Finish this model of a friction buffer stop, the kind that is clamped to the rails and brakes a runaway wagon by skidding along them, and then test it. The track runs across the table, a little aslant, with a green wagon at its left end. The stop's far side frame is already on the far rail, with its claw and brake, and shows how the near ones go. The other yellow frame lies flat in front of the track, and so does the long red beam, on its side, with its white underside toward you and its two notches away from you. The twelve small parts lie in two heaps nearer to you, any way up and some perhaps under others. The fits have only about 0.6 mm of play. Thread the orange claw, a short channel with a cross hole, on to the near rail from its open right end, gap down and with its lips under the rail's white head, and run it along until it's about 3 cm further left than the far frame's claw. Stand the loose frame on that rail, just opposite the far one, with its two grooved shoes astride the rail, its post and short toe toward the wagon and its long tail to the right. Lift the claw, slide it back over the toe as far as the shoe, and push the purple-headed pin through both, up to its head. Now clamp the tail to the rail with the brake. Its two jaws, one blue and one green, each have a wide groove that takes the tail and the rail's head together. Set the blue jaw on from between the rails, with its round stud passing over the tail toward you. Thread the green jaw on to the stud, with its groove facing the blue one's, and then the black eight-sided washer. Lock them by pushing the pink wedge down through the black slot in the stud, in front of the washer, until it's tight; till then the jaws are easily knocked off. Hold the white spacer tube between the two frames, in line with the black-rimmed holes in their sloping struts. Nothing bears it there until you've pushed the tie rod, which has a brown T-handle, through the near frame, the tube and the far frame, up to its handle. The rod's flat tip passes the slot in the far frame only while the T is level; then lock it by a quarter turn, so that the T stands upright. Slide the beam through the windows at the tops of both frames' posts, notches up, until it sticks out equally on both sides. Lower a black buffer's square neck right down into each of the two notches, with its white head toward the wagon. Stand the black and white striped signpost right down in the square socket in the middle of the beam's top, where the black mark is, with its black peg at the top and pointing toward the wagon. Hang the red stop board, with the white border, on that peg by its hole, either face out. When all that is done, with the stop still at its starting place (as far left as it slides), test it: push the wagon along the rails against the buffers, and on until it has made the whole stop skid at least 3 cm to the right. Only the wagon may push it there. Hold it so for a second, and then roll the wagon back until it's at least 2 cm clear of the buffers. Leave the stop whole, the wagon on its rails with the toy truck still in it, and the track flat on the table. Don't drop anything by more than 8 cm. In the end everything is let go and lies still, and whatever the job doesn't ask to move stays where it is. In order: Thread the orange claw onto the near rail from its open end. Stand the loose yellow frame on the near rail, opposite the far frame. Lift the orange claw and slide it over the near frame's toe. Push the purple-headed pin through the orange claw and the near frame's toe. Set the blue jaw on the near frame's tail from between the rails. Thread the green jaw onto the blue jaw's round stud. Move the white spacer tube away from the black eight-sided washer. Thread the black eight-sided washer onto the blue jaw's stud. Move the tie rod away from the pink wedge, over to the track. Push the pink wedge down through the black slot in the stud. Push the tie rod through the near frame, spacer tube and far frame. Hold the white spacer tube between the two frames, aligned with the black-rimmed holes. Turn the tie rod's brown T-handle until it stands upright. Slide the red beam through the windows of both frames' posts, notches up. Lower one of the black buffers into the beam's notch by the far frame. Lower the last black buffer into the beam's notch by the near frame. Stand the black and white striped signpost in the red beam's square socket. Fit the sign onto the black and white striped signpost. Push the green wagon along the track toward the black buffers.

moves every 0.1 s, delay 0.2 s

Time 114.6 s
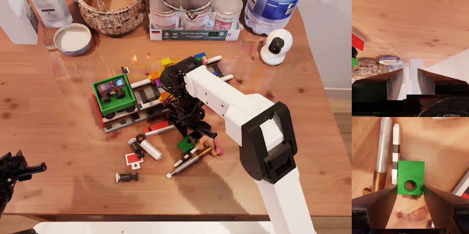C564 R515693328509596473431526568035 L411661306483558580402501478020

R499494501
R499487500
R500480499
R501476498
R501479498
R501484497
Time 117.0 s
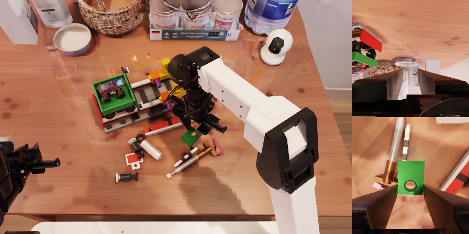C564 R517681328502598482425513564035 L421660311495560580400502492020

R502499512511491508490 L531497521501509498500
R501499510509494506490 L520496515501505499500
R502499510509494506490 L521497515501505499480
R503500510510493506490 L527498518501506498480
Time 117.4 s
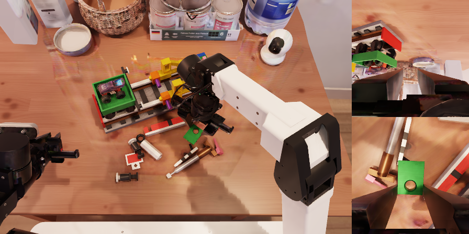C564 R519681330494600493418500557035 L433660318506562579400504505020

R503499513512492507490 L532498521500508498492
R501499511510494505490 L521496516501505498500
R501498512510494505490 L522497516501505498500
R503499512511493505490 L528498518500507498500
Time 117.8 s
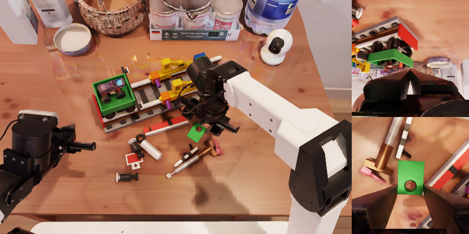C564 R521681332488599502414489550035 L443661324514562577401505514000

R504498513513492505490 L534499521500509498500
R501497511510494504490 L523498514501506498500
R501497512511494504490 L523498514501506498500
R503498513513493504490 L528499518500507499500
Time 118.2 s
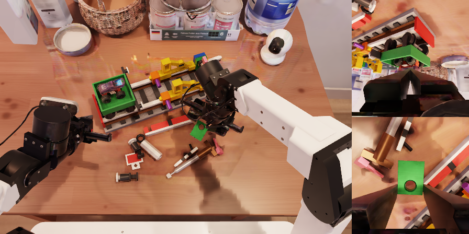C564 R523681334483598512411480542035 L453661330522563575403507523000

R504497514514492505490 L535499521500509499500
R501496513511494504490 L524499514500506499500
R501496513511494503490 L523499514500506499500
R502497513513493503490 L528500517499508499500
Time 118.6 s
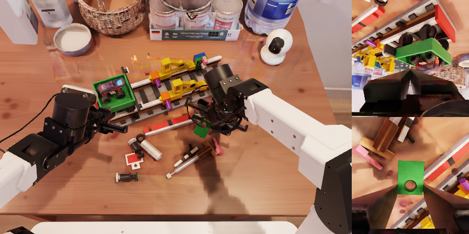C564 R525681336479595521409473532035 L463661336529563572405508531000

R504497514515493503490 L534501520500510499500
R501496513512495503490 L524501513500507499500
R501495513513495503490 L524501513500506499500
R502495514514494502490 L529501517499507499500
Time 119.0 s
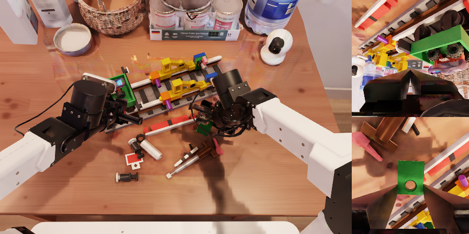C564 R527682338475592531408467522035 L473662342536563568409510540000

R503494515516493502490 L535502520499509499500
R501494514513494502490 L523502513500507499500
R502493514513495502490 L523502512500507499500
R502494514514494502490 L529502516499508500500
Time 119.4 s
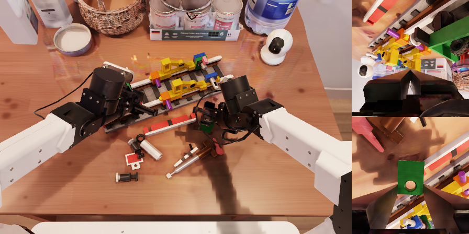C564 R529682340472587540407464512035 L483662348543563564413512547000

R504494514516493501490 L535503519499510500500
R501493513513495501490 L523505511498507500500
R501491513514495501490 L522506511498507500500
R502492514516495501490 L528506515498508500500
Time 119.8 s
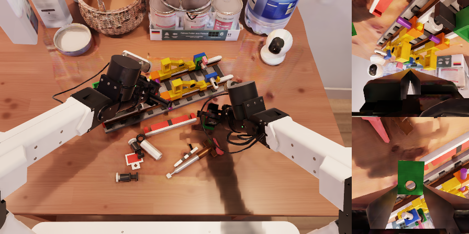C564 R531682342469581549407463501035 L494662354550563560418513555000

R504492515517494500490 L534507518498510500500
R501491513513496501490 L523507510498508500500
R501490513514496500490 L522507510498508500500
R502491513516495500490 L528507514498509500500
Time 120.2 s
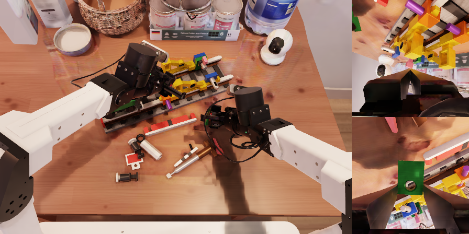C564 R533683344467575558407465491035 L504663360556563554423515562000

R503491515518495499490 L533510517498510500500
R501490513514496500490 L522510509497508501500
R501490513514496499490 L522511509497509500500
R503492513516496498490 L528511513497510500500
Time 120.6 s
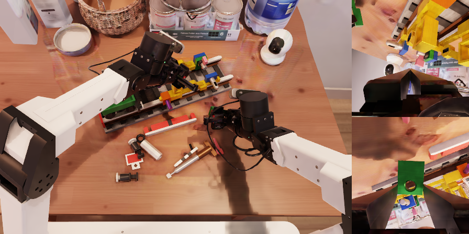C564 R534682347465567566407469482035 L514664366562563547430517570000

R503492513518495498490 L531514514497511500500
R504490516521495497490 L526519512496512501500
R503489516522495497490 L522519509497512501500
R502489514518497498490 L514518505497509501500
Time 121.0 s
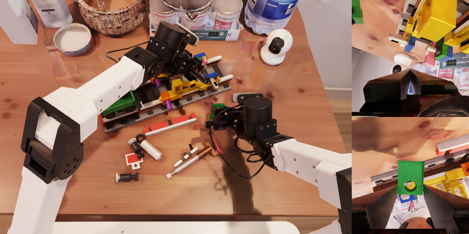C564 R536683349464558573407475474035 L524666373568562539439519577000

R502488515520497497490 L510519501497505501500
R503489515522497495490 L509519500498503501500
R502489512518498496490 L506516499
R501487513517498496490 L503511499
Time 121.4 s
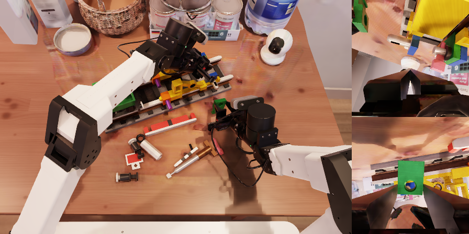C564 R538683353464545582407486466035 L530670375571563531446520582000

R501489513517499496490 L502507498
R501490512517499496490 L502507499
R500489512513500498490 L502507499
R500489511508500499490 L502507498
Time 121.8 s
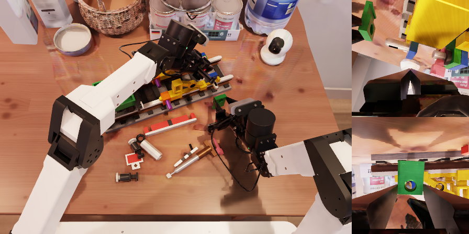C564 R538683357464533587407498462035 L530672375571563531446520582000

R499490511506500500490 L501506498
R499493509505500500490 L501504499
R500494505504500500490 L500504500
R500492504504500501490 L500502500
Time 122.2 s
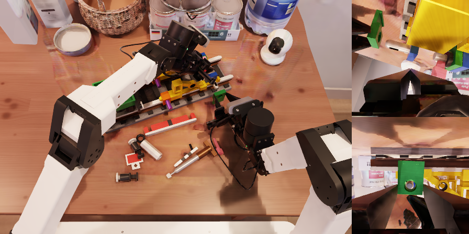C564 R538682360464529589408502462035 L531673375571564530447521582000

R501491504504500501490
R501491504504500501490
R500492503504500501490
R499494502503500501490
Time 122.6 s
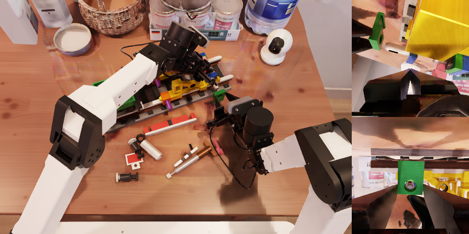C564 R538682360464529589408502462035 L531674375571564530447521582000

R499496501
hold
hold
hold
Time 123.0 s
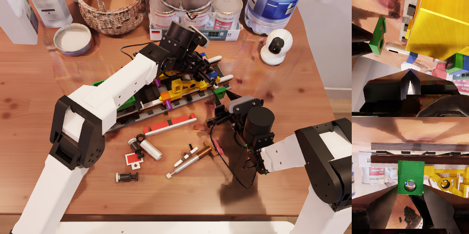C564 R538681361464526590407503462035 L531674375571564530447521582000

R498499501 L500504499
R496499501 L501509499
R497500501 L501509499
L501506500
R500502503 L501506500
R499502505 L501506500
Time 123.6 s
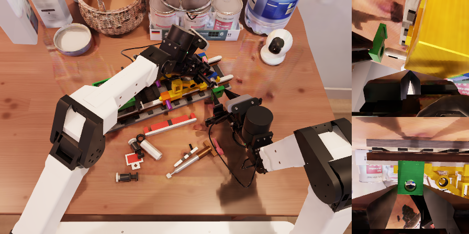C564 R536680361463525590408503461035 L531676375571564529447521582000

R498502506 L500505500
R498503506 L499505499
R497503507 L499505499
R497503507 L499505499
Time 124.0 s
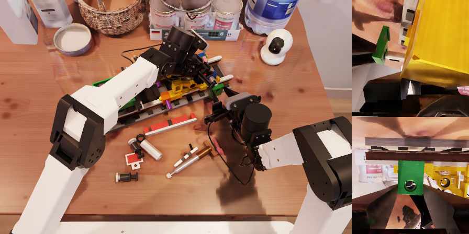C564 R536679363464524590408503462035 L531677375572563530448520583000

R496503507 L499505499
R496503507 L499505499
R496503508500501500490 L499504499
R496499508
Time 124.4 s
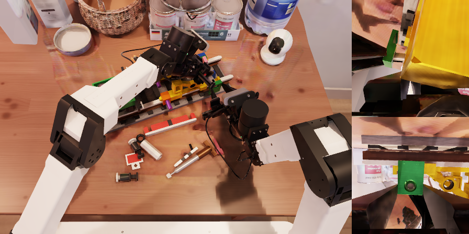C564 R535680366464525590408503462035 L531677375572563530447521583000

R498498505
R498498506
R498498507
R497497509
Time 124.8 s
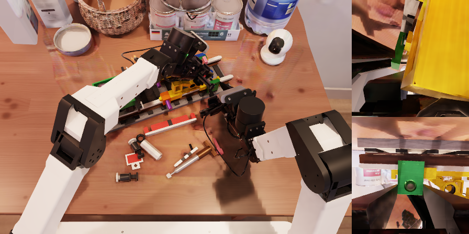C564 R534681368464525590407503462035 L531678375571564529447521582000

R497498509
R497498506
R498498504
R499498503
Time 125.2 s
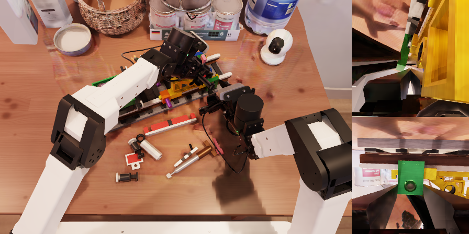C564 R533681370464525590407503462035 L531678375571564529447521582000

R499498503
R499498503
R499498503
R498498503
R499498503
R499498502
R499498502
R499498502
R499498503
R499498502
R499498502 L499492500
R499498502 L499484500
R501499499 L497477499
R504500496 L494475498
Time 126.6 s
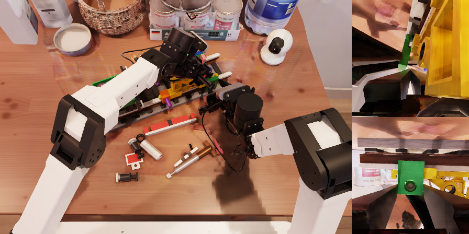C564 R533681371464525590407503462035 L531677375571564529447521582000

R505500494 L488473493
R505500494 L482471490
R505501495 L484474490
R505500493 L483477487
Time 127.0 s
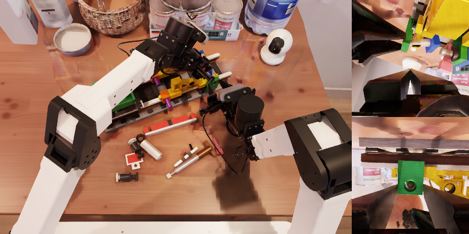C564 R533680370464524590407504462035 L528667373571564530447521582000

R505500491 L480479483499500501500
R505500491 L478475482
R505500491 L476475483501498501500
R505500491 L475479481501496501500
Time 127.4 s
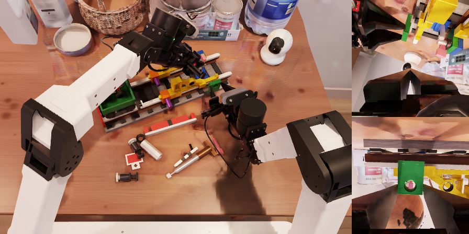C564 R535680367465524590407504463035 L521657369570564531446521581000

R505500491 L474480482501494502500
R504500494 L474481483502492502520
R502500497 L472483482502490502520
R502500498 L472485481502490502514
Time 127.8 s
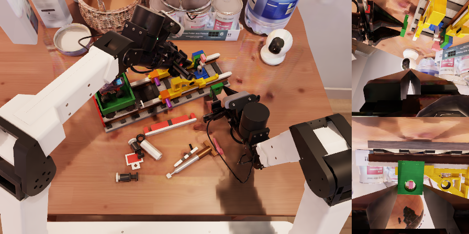C564 R536680364465524590407503463035 L511648361568565536441519578003

R502501498 L471486482502490501500
R501501498 L470488481503490501500
R501501498 L469489481503489502500
L470491481503489502500
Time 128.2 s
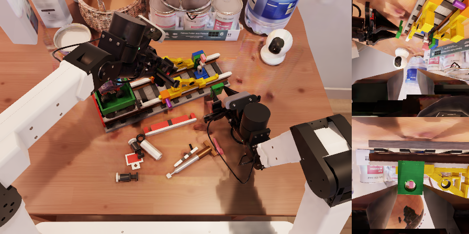C564 R536680364465524590407503463035 L500642353561565545431515571020

L469493480503489502500
L469495480503489502500
L468497480503488501500
L468499480503488501500
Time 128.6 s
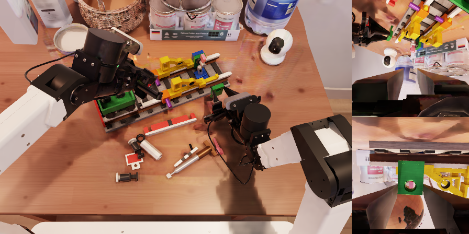C564 R536680364465524590407503463035 L488639345552565555422510562020

L468500480503488501500
L469502480503488501500
L469504479503488501500
L469505479503489502500
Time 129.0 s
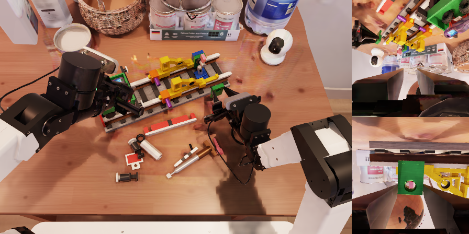C564 R536680364465525590407503463035 L476639337542564565414507550020

L470507480503489501500
L470511479503489501500
L470512479503489501500
L481505489502493501500
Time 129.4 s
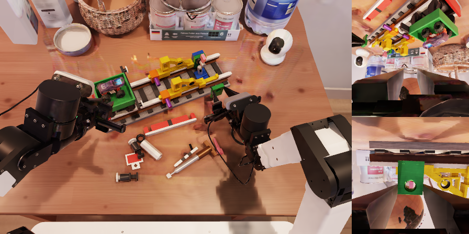C564 R536680364465525590407503463035 L464642328531562572407504537020

L482508489502493501500
L477514485502492501500
L472517482503490501500
L482510489502493500500
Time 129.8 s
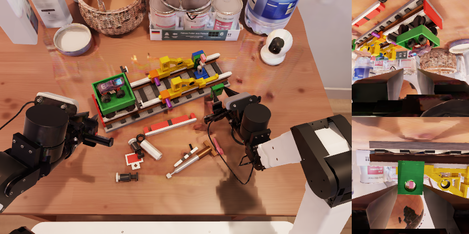C564 R536680364465525590407503463035 L455647323523560576404501528020

L483512490502496500500
L481518487
L480520485501499501500
L488512490
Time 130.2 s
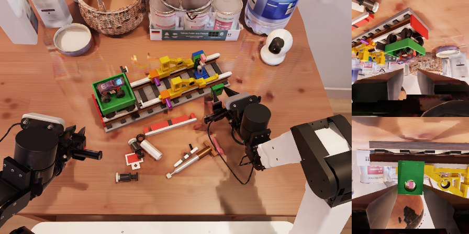C564 R536680364465525590407503463035 L447653317517558579402501520020

L492511493
L493513494
L494512495
L496508496
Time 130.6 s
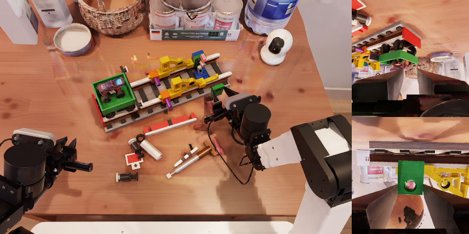C564 R536680364465525590407503463035 L442659313515558580402500519020

L497506497
L498504498
L499503499
L499504499
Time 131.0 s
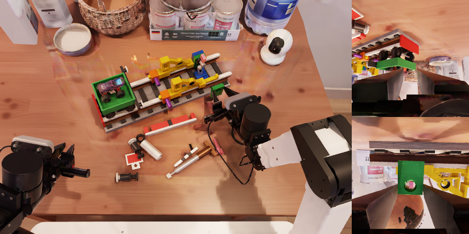C564 R536680364465525590407503463035 L440663312516558580402500519020

L499505499
L499505499
L500502500
hold
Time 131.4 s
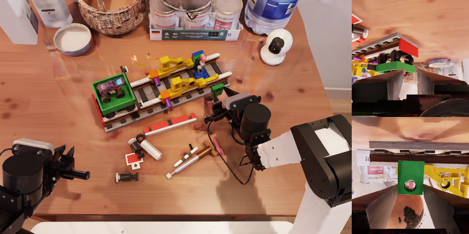C564 R536680364465525590407503463035 L439666311515558580402500519020

L501498501
hold
hold
R506500492500499499490
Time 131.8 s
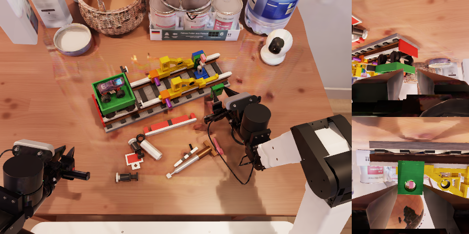C564 R536680364465525590407503463035 L439666311515558580402500519020

R511500483500498499490
R519499487500491499490
R520498496501486499490
R515500499500488499490
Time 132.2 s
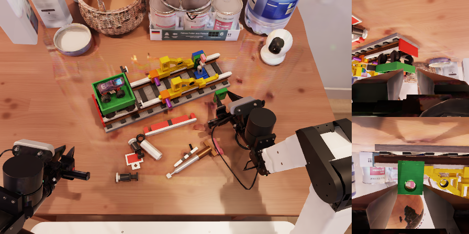C564 R540681360463526589408503461035 L439666311516558580402500519020

R504507499500491499490
R501511500500493499490
R502512502501495499490
R502508502501496500490
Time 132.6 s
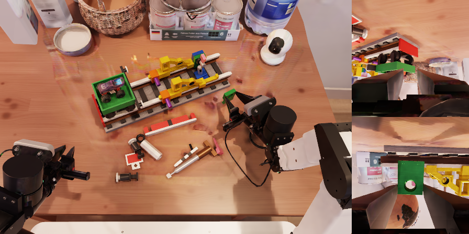C564 R545682359452526584414503450035 L439666311516558580402500519020

R500504502502497500490
R499504501
R499505501
R500507501
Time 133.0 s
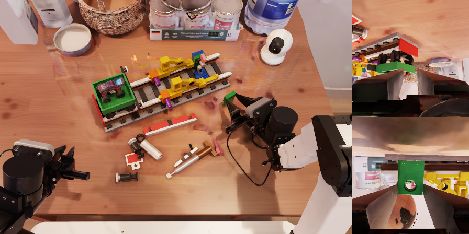C564 R546685360448525582416502446035 L439666311516558580402500519020

R500506501
R499505500
R499502501
hold
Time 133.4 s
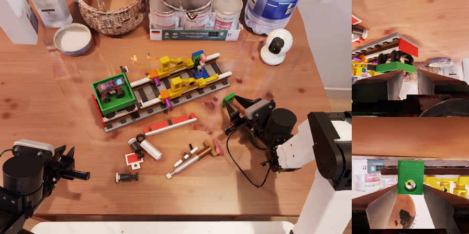C564 R546687360448525582416503446035 L439666311516558580402500519020

hold
hold
hold
hold
hold
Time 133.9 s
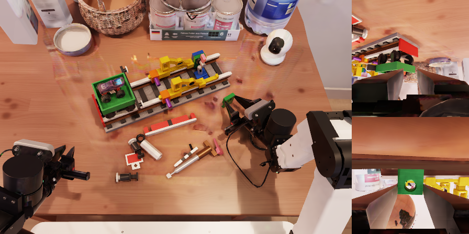C564 R546688360448525582416503446035 L439666311516558580402500519020

R500500500500500500514
R499500500500500500509
R500500500500500500505
R500501499
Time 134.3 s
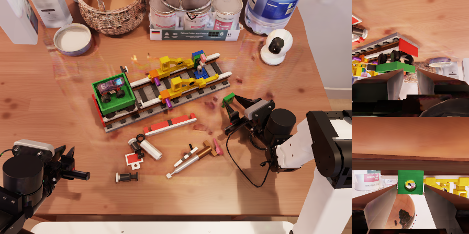C564 R546687360448525582416503446041 L439666311516558580402500519020

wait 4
R505499494
R509496489
R511492486
R510491486
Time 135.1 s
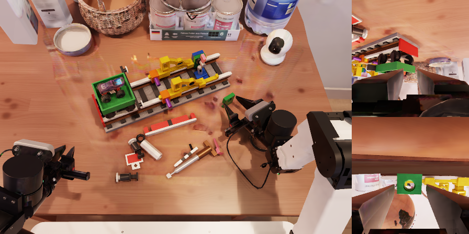C564 R547688358448525582416503446044 L439666311516558580402500519020

R505490489497501502500
R501489492493502503500
R498490497486505505500
R496494500482508506500
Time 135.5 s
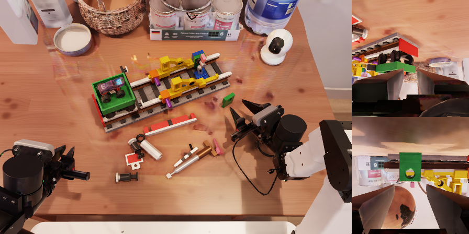C564 R549683354448525582416502446044 L439666311516558580402500519020

R493496504480510506500
R492497506479511506500
R491497508479512506475
R490498509480512505475
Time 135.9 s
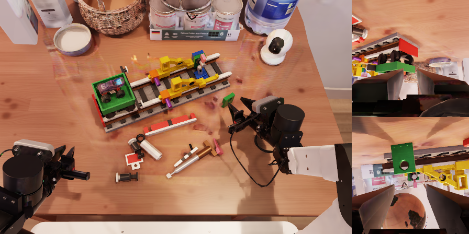C564 R547680354453538580412486455044 L439666311516558580402500519020

R489498511480513504487
R488497512481514503500
R487497512481514502500
R487499512481515501500
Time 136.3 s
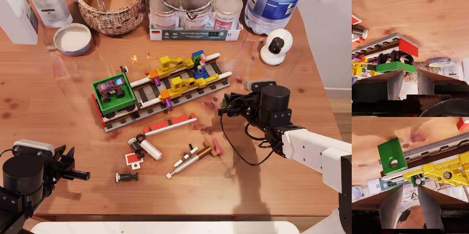C564 R542677359461553575408472472020 L439666311516558580402500519020

R487499513481516500500
R486499513482516499500
R486500513483516497500
R486500514484517496500
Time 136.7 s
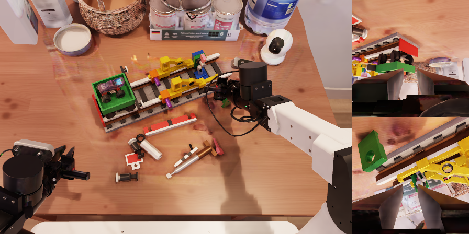C564 R535675365472569567406467495020 L439666311516558580402500519020

R487500514485518495500
R488501514485518494500
R489503514487519492500
R492505512488518491500
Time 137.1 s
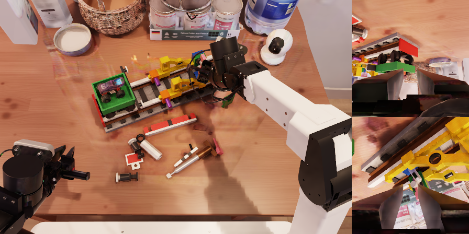C564 R527673372487581558406472519020 L439666311516558580402500519020

R497505506492513492500
R502508504494511492500
R502508506495510493500
R502508506496509493500
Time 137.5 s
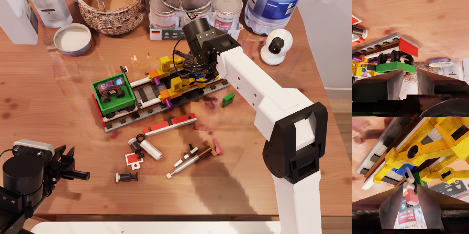C564 R522674378503587549409483537020 L439666311516558580402500519020

R502507503496507494500
R504504501498505495500
R505505500498504496500
R506505503500503497500
